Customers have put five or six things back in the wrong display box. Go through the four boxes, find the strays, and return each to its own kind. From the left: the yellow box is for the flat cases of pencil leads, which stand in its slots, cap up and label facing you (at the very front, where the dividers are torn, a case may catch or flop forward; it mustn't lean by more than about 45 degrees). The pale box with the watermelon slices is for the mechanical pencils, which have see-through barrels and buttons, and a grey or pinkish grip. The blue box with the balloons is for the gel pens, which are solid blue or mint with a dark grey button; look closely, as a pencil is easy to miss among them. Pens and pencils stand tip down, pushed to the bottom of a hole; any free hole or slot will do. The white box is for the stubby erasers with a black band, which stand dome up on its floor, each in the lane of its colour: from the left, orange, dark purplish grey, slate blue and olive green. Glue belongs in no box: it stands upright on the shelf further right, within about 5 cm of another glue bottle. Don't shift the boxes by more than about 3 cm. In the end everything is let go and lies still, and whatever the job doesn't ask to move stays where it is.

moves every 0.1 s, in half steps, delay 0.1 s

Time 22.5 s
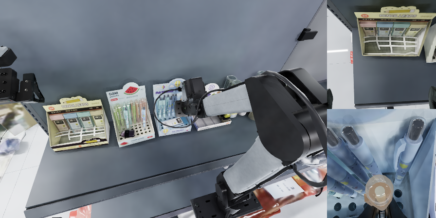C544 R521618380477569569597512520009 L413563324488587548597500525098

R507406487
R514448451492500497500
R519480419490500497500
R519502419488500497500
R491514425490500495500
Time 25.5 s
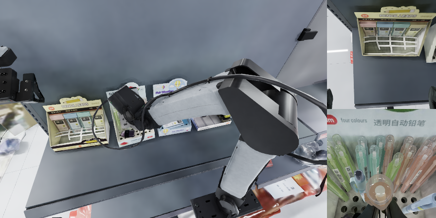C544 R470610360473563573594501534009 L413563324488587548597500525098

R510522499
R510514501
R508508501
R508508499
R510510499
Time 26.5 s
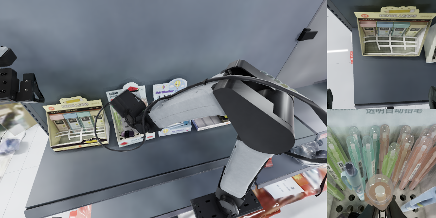C544 R471613360474563573595502532009 L413563324488587548597500525098

hold
R500506498
R498512498
R498514498
R498516498
R498514500
R496510500
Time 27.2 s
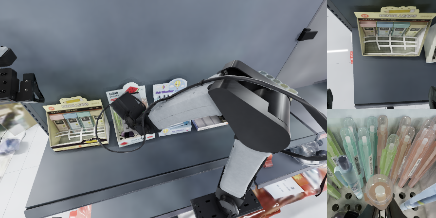C544 R472615360475564573595501532009 L413563324488587547597500525098

R496512500
R496512500
R496510500
R496512500
R496514498
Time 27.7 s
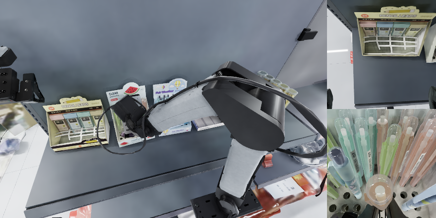C544 R472618360475563573595501531009 L413563324488587547597500525098

R498512498
R498514498
R498516498
R498514498
R498514498
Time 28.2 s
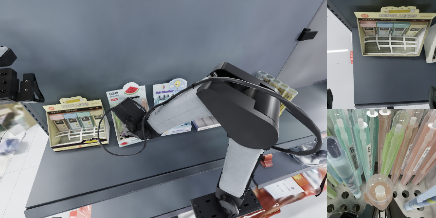C544 R472620360475563573595502531009 L413563324488587547597500525098

R498514498
R498512498
R498506498
R498504498
R498502498
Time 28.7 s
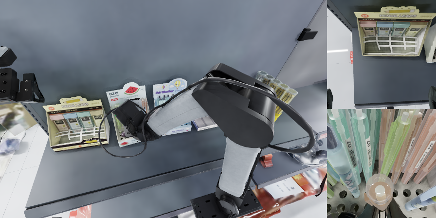C544 R472622360475563573595502531009 L413563324488587547597500525098

R498502498
R498504498
R498502498
R498502498
R498502498
R498502498
hold
R498502498
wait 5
R498502498500498498513
R498502498500498498513
R498502498500498500509
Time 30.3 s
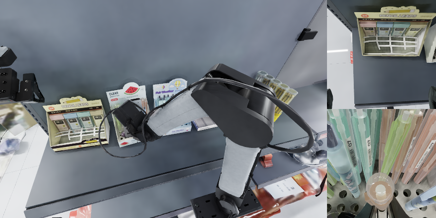C544 R472623360475563573595501531017 L413563324488587547597500525098

R500496500
R500494502
R498492502
R506474482
R514458461
R526446438
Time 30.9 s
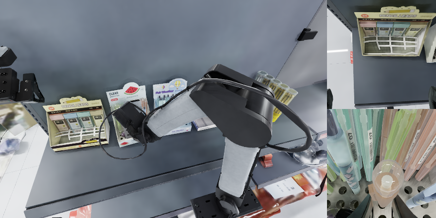C544 R472623357474564572594500534021 L413563324488587547597500525098

R535440429500506502500
R542454437498510500500
R556476463486524501505
R570492486476536504505
R574498503469544507506
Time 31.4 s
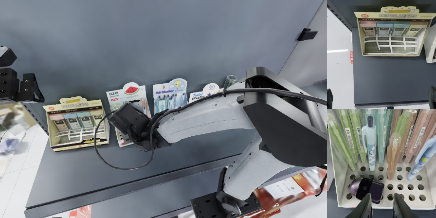C544 R476614346473566570595505532026 L413563324488587547597500525098

R567488510467548511500
R561480516464548517506
R557482511462548519505
R556486507462546519506
R556488503460544517500
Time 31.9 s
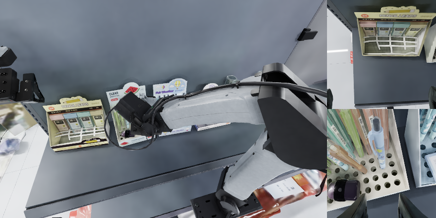C544 R485613350485576563599515505034 L413563324488587547597500525098

R554488503460544517506
R554488501460544517500
R554490499460544517506
R553494497458544516500
R553496497459544514506
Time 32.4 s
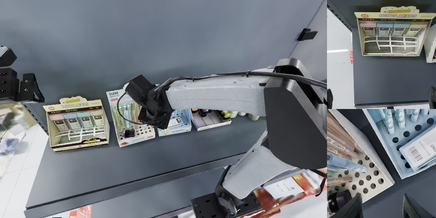C544 R495611353491588547593525472044 L413563324488587547597500525098

R551496497457544514500
R551500495457542514506
R553498493457542514500
R553498493457542514506
R549496494455542514500
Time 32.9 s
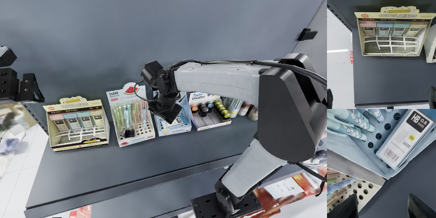C544 R503610357491595531580525446052 L413563324488587547597500525098

R546500498455542514500
R546502500455542514500
R544504504455542514500
R541504508454540516500
R539504512454540516500
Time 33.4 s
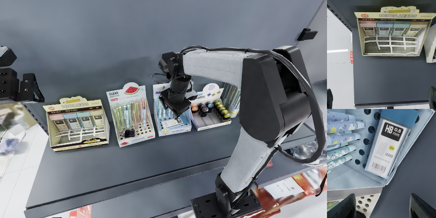C544 R512610362486598512561518423055 L413563324488587547597500525098

R539506512454540516500
R535512509457540514500
R530518503459536514500
R521514494465526511500
R511516487473518506500
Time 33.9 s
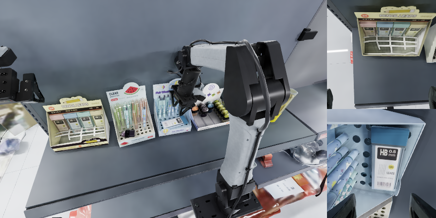C544 R519615370477597495538505408055 L413563324488587547597500525098

R506514482482512502500
R504514482486508501500
R505518484486508501500
R507524485486506501500
R507526485486506499500
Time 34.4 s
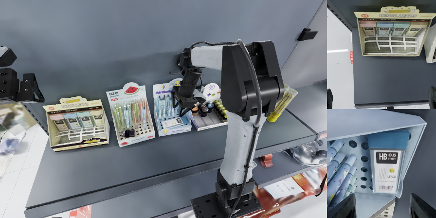C544 R519617371475597493536503407055 L413563324488587547597500525098

R509526485486508499500
R509522487488508499500
R509518485488508499500
R511512485488506499500
R511510485488506499500
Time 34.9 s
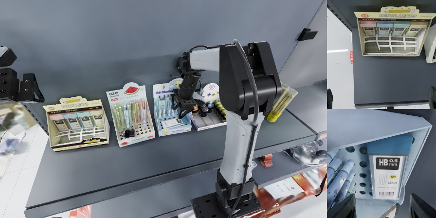C544 R518620371475596493536503407055 L413563324488587547597500525098

R512508483488506499500
R512508483488506499500
R510508481486506497500
R510506483488506497500
R506504482490504497500
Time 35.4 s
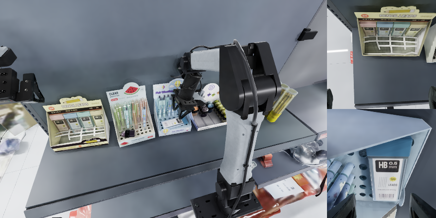C544 R519621371474596492535501406055 L413563324488587547597500525098

R505500488494502499500
R503498492
R502498496
hold
hold
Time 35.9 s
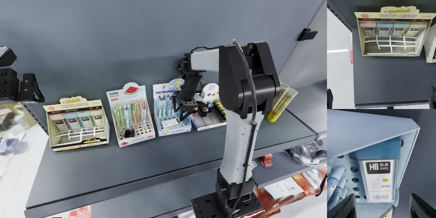C544 R520621369475596488533497406055 L413563324488587547597500525098

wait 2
R500504502
R500510504
R500516504
R499518506
R499522510
R499522512
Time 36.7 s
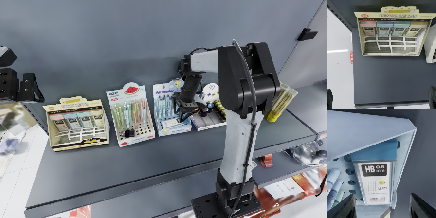C544 R520623368475596487533496406055 L413563324488587547597500525098

R499524514
R497522514
R497522514
R497524510
R499530508
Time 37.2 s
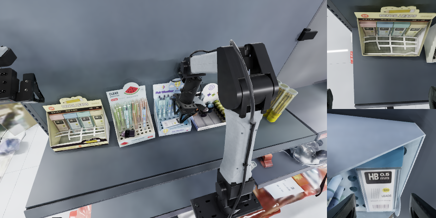C544 R520625369475596489533498406055 L413563324488587547597500525098

R500530504
R500534498
R503538492494500497500
R503542488492500497500
R504544482488500497500
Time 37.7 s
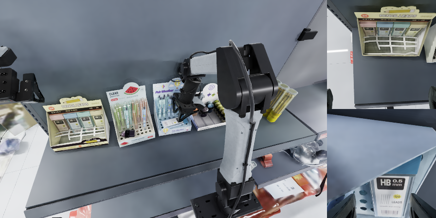C544 R519626373473596494533503406055 L413563324488587547597500525098

R506542476486500497500
R506540472484500495500
R507540468482500494500
R507538466480500494500
R507538466480500494500
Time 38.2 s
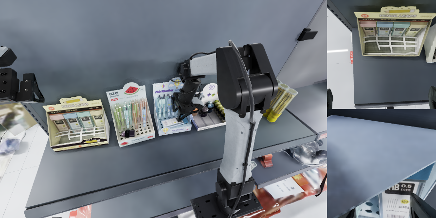C544 R519627374473596497533506406055 L413563324488587547597500525098

R507538466480500494500
R507536465480500494500
R510534461478500494500
R509534463478500494500
R509530465480500494500
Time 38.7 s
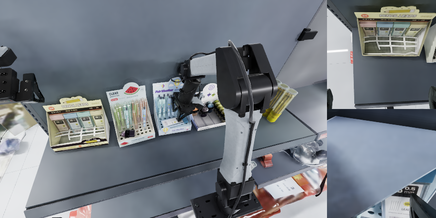C544 R519627375472596498532507406055 L413563324488587547597500525098

R509528465482500494500
R507520466484498497500
R507520466484498497500
R507518468484498497500
R507510468488502497500
R507502468492508499500
R507494466494510499505
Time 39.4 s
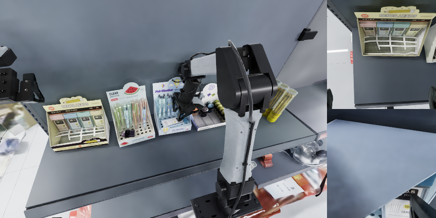C544 R519628375472596498531507405055 L413563324488587547597500525098

R505486468496514500505
R502482478500514500512
R499476486504512502509
R500500500500500500505
R500500500
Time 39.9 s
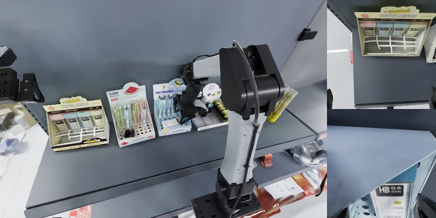C544 R521628372472596499525506403069 L413563324488587547597500525098

R502498500
R502490500
R502488498
R502486498
R502484498
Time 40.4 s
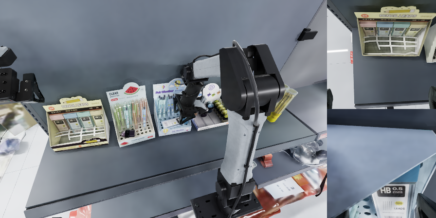C544 R521628372471596499525506403069 L413563324488587547597500525098

R504482498
R504482498
R504480498
R504478498
R504476498
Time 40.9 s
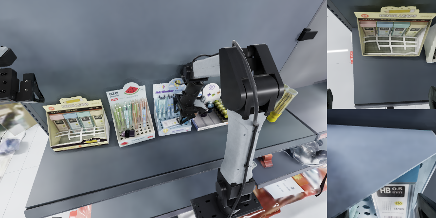C544 R521628372471596498526506403069 L413563324488587547597500525098

R504474498
R504472500
R502474502
R502476504
R502478504
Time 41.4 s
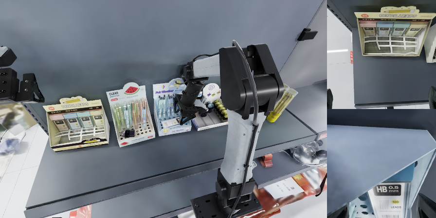C544 R521628371471596496526504403069 L413563324488587547597500525098

R502478504
R502460504
R502450502
R502438504506502499500
R499428510512502501500
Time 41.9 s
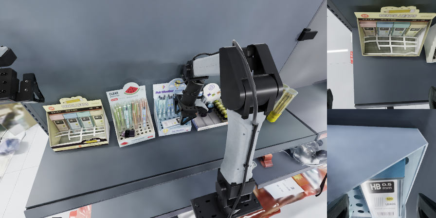C544 R522627369472596492526499403069 L413563324488587547597500525098

R494428520524504504505
R490426525534506505505
R485428533543508508509
R478428544551510511507
R474426564553506513500
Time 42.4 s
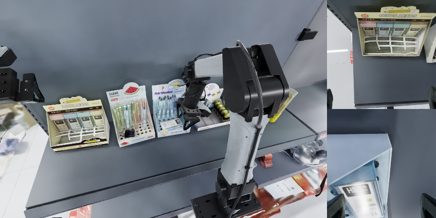C544 R524629357477595480523486404080 L413563324488587547597500525098

R469406604567506516500
R470406612567504516500
R470406612567504516500
R470406614567502516500
R470406614567502516500
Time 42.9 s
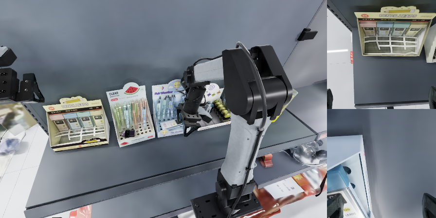C544 R524629356477595481521486403080 L413563324488587547597500525098

R472406612565502516500
R472410608563500516500
R478426590553500513500
R484452567539500510500
R488474547526500506500
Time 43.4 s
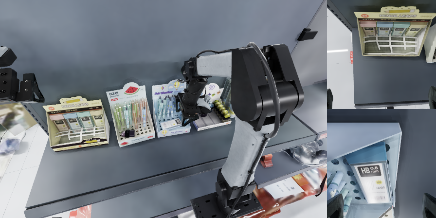C544 R522620365473596499520505402080 L413563324488587547597500525098

R491488535518500506500
R494492526514500503500
R494494518510500503500
R497496510
hold
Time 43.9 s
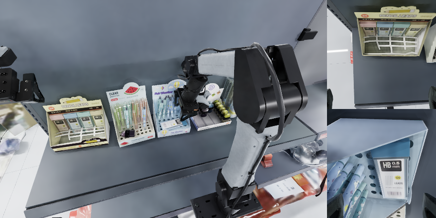C544 R521617370471595508520514403080 L413563324488587547597500525098

hold
hold
R500500496
R500502496
R500502496
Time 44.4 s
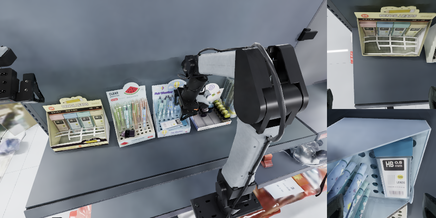C544 R520617370470595509520515403080 L413563324488587547597500525098

R500502496
R500504496
R500502496
R500502496
R499508494498498500500
R497512492496498500500
R495516488
R495520486
R495524486494498501500
R495520490
R495518491
R495522491494500499500
